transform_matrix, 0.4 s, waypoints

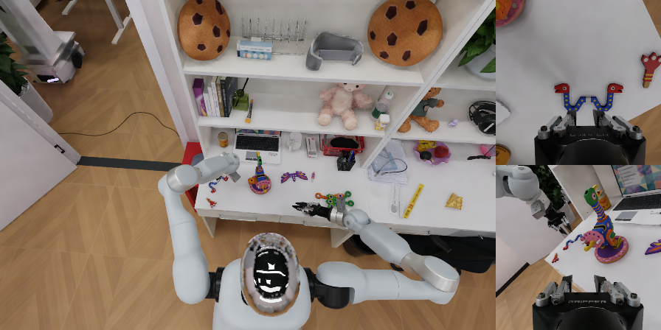R 398 -185 189, 41 80 -44, 61 -60 -52, 35. L 609 224 71, 22 26 -94, -75 66 0, 27. Camera -86 42 1442, 49 1 -87, 0 -100 -1
right matrix: 0.680 0.605 0.414 0.398 0.048 -0.600 0.799 -0.185 0.731 -0.523 -0.437 0.189; gripper: 0.035
left matrix: -0.620 -0.754 0.219 0.609 -0.709 0.657 0.258 0.224 -0.338 0.005 -0.941 0.071; gripper: 0.027

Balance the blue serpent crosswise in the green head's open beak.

right matrix: 0.763 0.579 0.289 0.533 0.028 -0.475 0.879 -0.146 0.646 -0.663 -0.379 0.170; gripper: 0.036
left matrix: -0.510 -0.749 0.424 0.628 -0.573 0.663 0.482 0.190 -0.642 0.003 -0.767 0.062; gripper: 0.028
